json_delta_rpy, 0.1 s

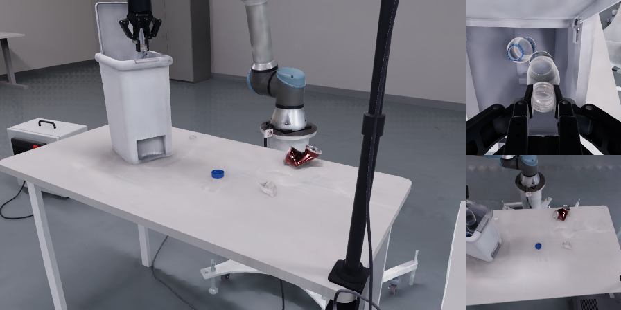R 592 -20 359, 1 -5 -100, -100 -9 0, 25. Camera 993 1314 536, -45 -81 -38, -87 48 0

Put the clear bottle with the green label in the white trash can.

{"arm": {"position": {"x": 0.0, "y": -0.3, "z": 1.5}, "rotation": {"roll": -0.3, "pitch": 0.1, "yaw": 0.0}, "grip": 0.75}}
